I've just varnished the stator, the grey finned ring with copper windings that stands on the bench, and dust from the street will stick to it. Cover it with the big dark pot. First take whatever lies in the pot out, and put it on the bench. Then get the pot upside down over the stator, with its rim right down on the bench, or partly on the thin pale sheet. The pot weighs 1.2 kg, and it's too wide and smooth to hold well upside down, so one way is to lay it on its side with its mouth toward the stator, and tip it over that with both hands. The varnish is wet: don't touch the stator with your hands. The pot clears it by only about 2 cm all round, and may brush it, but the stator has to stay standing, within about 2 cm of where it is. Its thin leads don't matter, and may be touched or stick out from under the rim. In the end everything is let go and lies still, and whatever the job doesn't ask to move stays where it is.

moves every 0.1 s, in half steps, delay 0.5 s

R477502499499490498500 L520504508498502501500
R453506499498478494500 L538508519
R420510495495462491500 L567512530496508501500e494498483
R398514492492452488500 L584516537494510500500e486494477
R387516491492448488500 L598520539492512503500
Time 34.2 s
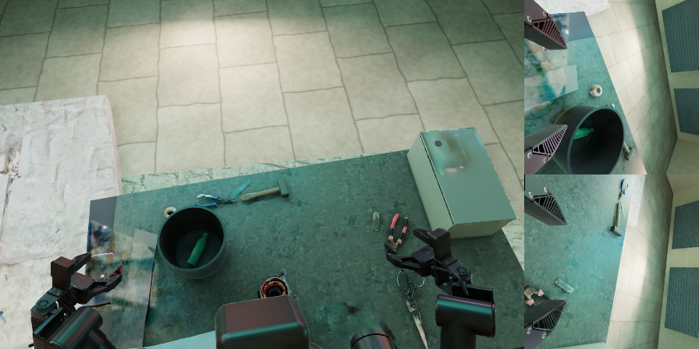C561 R598774354463559572589502545103e599746229 L381771337526559577594502467104e423766239

R384516493494446487500 L603520543492512503500
R384514495494446487500 L606520545492512501500e487498511
R384514495494446487500 L604516547494512502500e480496517
R382512495493444485500 L599516545495510504500
R382512495493444485500 L597516543494508502500
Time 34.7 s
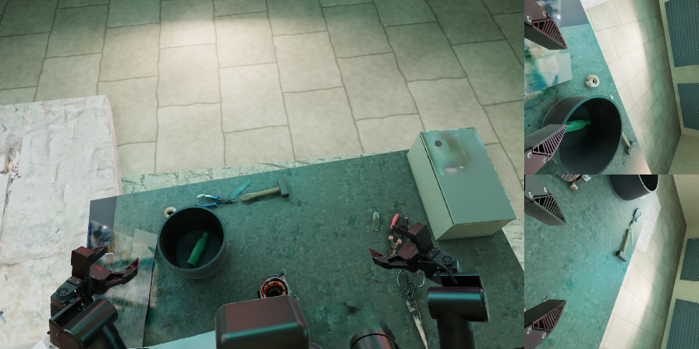C561 R581776353449564557574499568103e605742234 L393774344528561574593501463104e423766237

R387510498496446487500 L592518543496508501500
R392508498496448489500 L585522541496506501500
R414504502497458491500 L572524533496502501500e508502531
R430498505500468494500 L563520530496502501500e505500528
R460496505501484497500 L534510514
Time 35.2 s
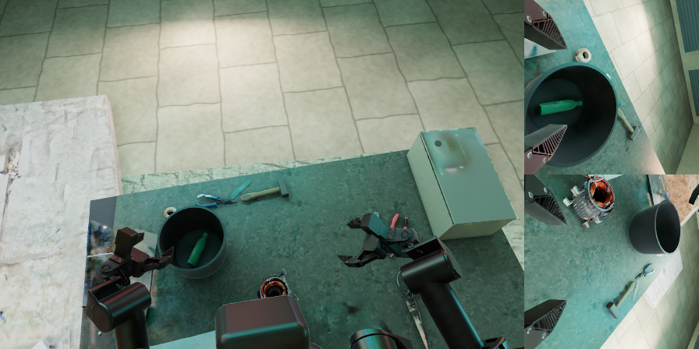C561 R549780351436574521529498596103e615734256 L420780355533567567590500456104e422766242

R482494504 L513502506
hold
hold
hold
hold
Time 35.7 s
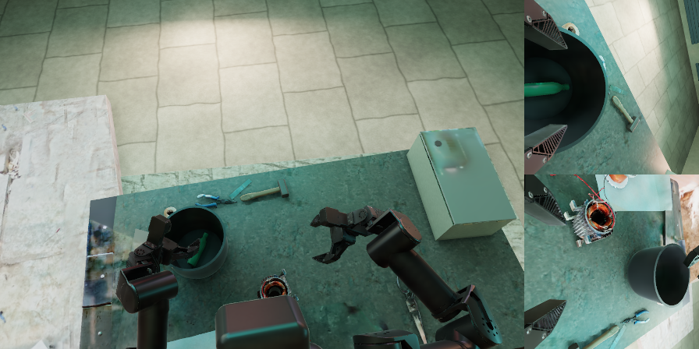C561 R530782350439579498497500600103e613733276 L436785363534569563588499453104e424767249

L500528500493498504486
L500556500485496507486
L504588499476498510468
L501606497473498513474
L499610498470498517473
L499606496465498516484
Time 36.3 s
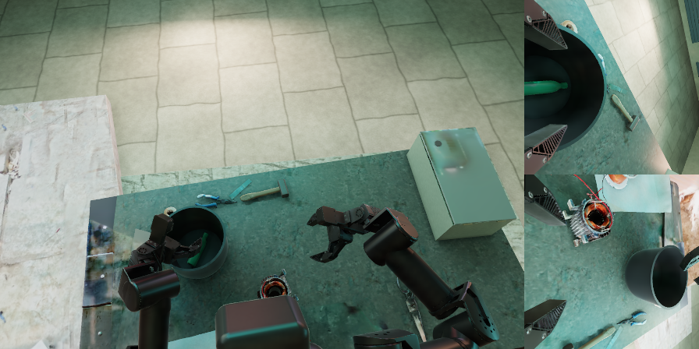C561 R530782350439579498497500600103e612733278 L436786363532571563589500454102e424766251

L499586498469500515491
L496570501473500515500
L497538503484500510500
L499508504
L499496504
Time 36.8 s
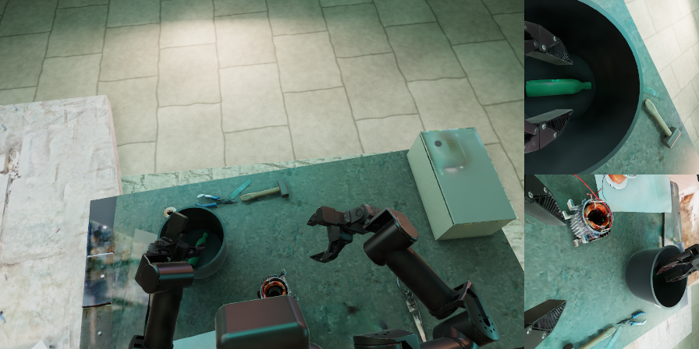C561 R530782350439579498497500600103e612733278 L436813361522588543590499457063e424765258

hold
hold
hold
hold
L501514502
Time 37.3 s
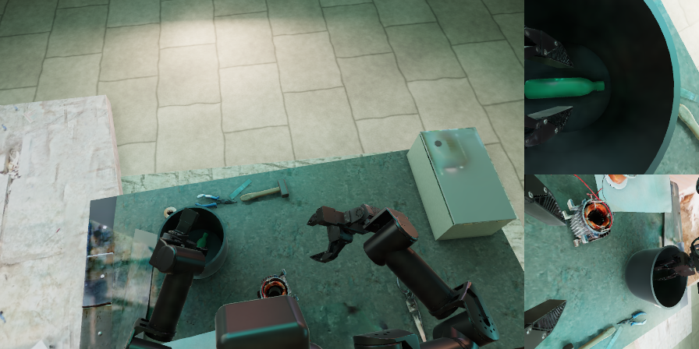C561 R530782350439579498497500600103e612733278 L436821362516593532590500457060e424763267

L502528506496500501500
L504538505
L505536509496500501500
L504520505496500501460
L503506503498500501460
L501498504500500500460
L500500500500500500467
L502500499500500500467
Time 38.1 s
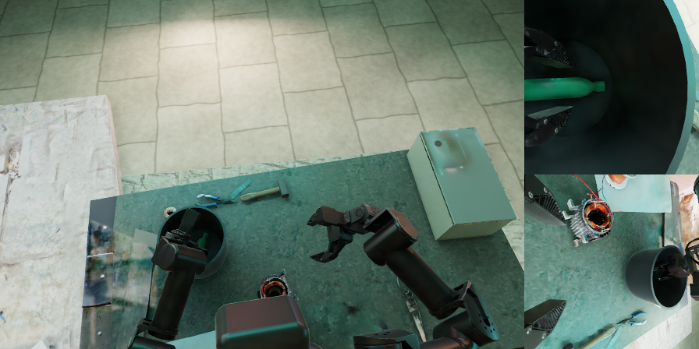C561 R530782350439579498497500600103e612733278 L436828362515594530590500457060e426763268

L502500499500500500467
L502474499507502496490
L501446497513504494490
L494420496518506492490
L491408492520508491490
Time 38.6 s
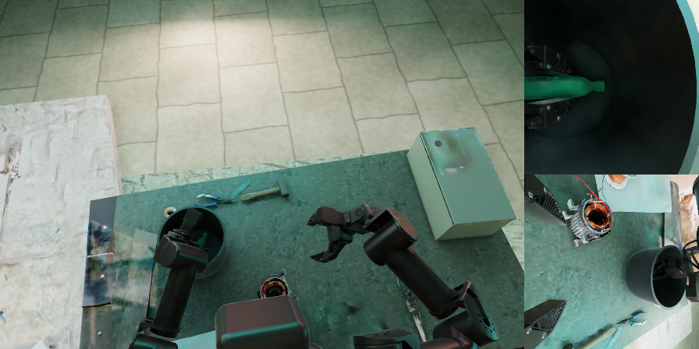C561 R530782350439579498497500600103e612733278 L436829363514595529590500457034e426763268

L488398489520512489490
L488396489518518490490e462496468
L484390491518522492490e461492477
L488392489516524490490
L486408490513520494490
